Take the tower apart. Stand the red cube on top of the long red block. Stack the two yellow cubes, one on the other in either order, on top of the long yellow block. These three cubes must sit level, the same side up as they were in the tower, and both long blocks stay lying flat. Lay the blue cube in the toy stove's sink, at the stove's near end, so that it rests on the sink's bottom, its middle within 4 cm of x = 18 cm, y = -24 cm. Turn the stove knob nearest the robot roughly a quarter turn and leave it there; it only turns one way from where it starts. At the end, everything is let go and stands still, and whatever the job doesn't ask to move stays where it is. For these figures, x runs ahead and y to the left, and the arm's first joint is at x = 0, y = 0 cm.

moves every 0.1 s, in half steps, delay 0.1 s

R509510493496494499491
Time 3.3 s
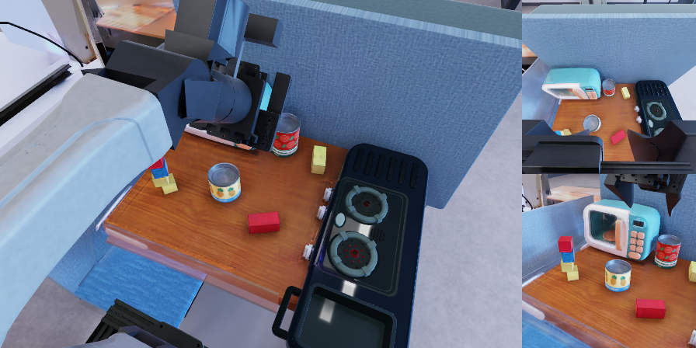C552 R499595344532565569591500458074

R517520484492488499491
R523516483486476496491
R522512485481464495493
R518520487475456494489
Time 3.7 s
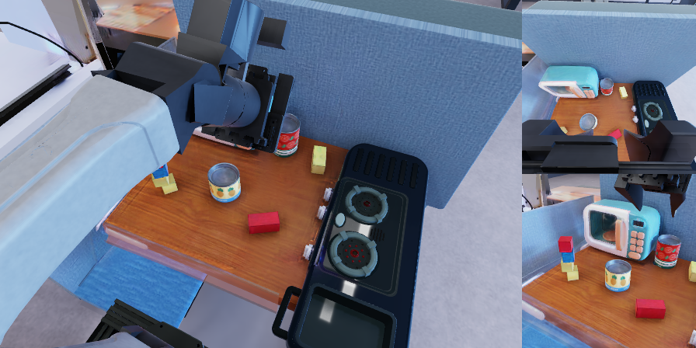C552 R502595342530566569593497462057

R518532491472450496493
R514544486470448497500
R516546488470448497500
R516542488472448496500
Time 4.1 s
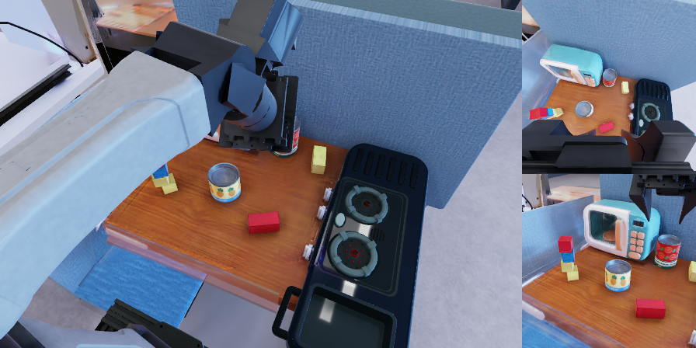C552 R505598339517576563598492483049

R518540487472448496500
R520542485472448496500
R522542485472450496500
R522544485472450496500
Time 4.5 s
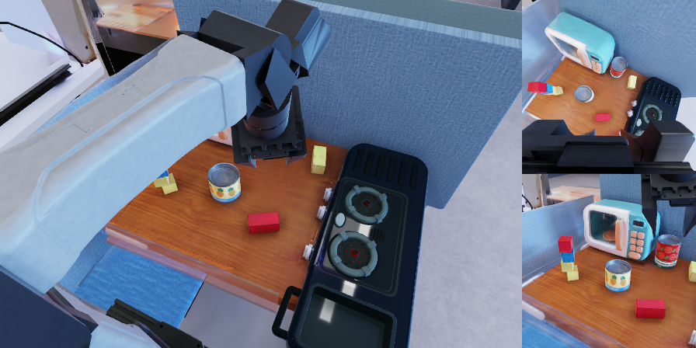C552 R508604336503586551599491510048

R522544485472450496500
R525544484472450498500
R525544482472450498500
R527544480470452496500
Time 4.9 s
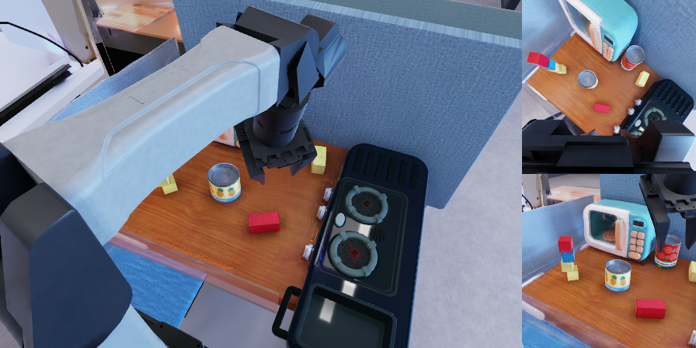C552 R510609334494592540595493531048

R529544480470452496500
R530546478468452495500
R530548478468452495500
R528548478466450495500
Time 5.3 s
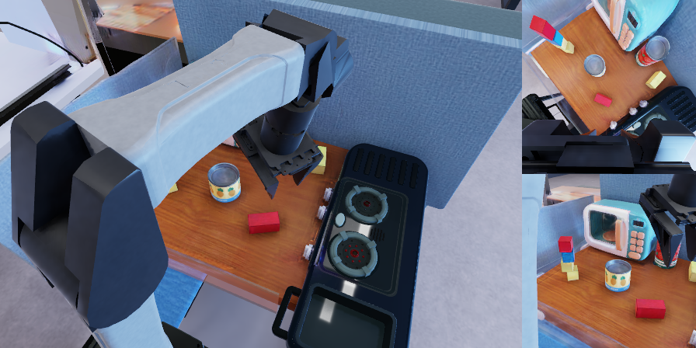C552 R513615331487597522583499555048

R526546478466450495500
R526546478466450495500
R528544478466450495500
R521552471464450499500
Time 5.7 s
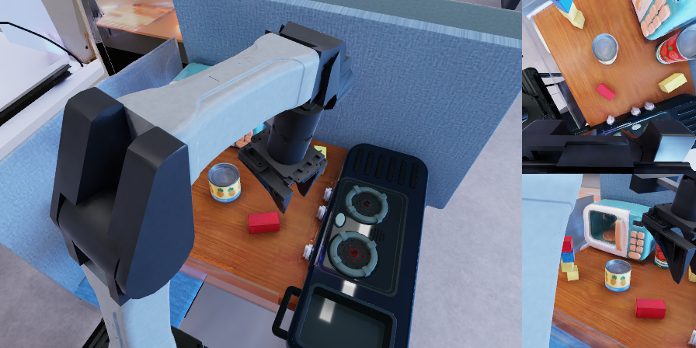C552 R516620329485599508571505570048

R515558466462450500500
R506548471467464503500
R505550466465464505500
R505554464463462505500
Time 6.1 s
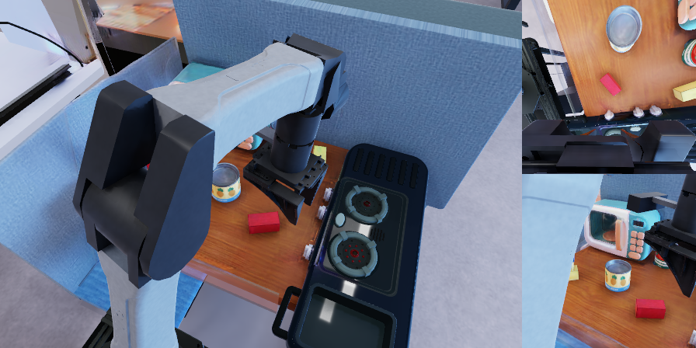C552 R519624327488599494557512581048

R503550468467468505500
R501550470471472506500
R502546472475478506500
R500548474475480506500
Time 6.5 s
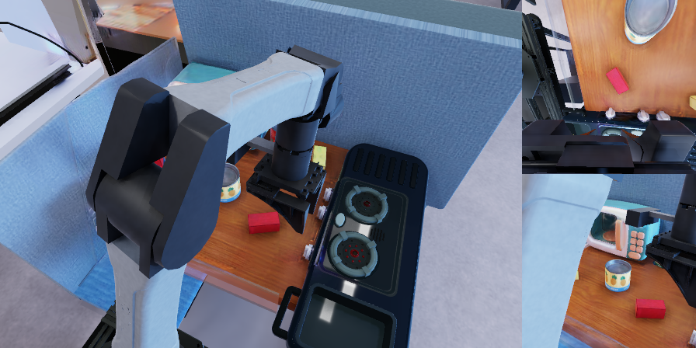C552 R521629324491598482545520587048

R497544477479486507500
R495542479481490507500
R496542483485492506500
R496546485487494506500
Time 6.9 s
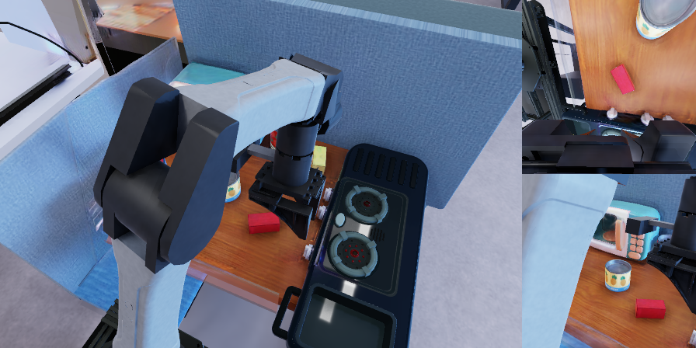C552 R522631323492597477541524588048

R494548485487494508500
R493544483487496508500
R493538483487496508500
R491534480487496508500
